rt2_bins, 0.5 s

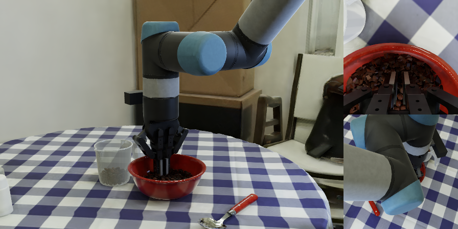R 598 -204 45, -1 1 -100, -56 -83 0, 7. Camera 272 524 351, 37 -90 -23, -92 -38 0

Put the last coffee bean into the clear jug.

0 188 139 184 128 128 128 255
